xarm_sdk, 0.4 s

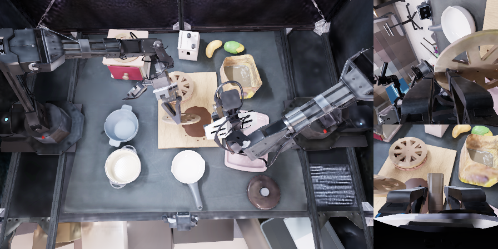R -5 -119 151, 71 20 -67, 28 -96 1, 24. L -35 11 175, -82 -24 -52, 56 -14 -82, 16. Camera -282 -15 874, 32 0 -95, -2 -100 -1
right.set_servo_cartesian([-5.2, -119.2, 151.2, 179.2, -47.8, 16.9])
right.set_gripper_position(348)
left.set_servo_cartesian([-34.9, 11.3, 175.3, -122.6, 14.3, 97.3])
left.set_gripper_position(227)

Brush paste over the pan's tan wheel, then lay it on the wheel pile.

right.set_servo_cartesian([-6.1, -115.4, 146.1, 178.9, -46.8, 17.2])
right.set_gripper_position(0)
left.set_servo_cartesian([12.4, 7.4, 186.5, -105.6, 6.3, 110.2])
left.set_gripper_position(0)
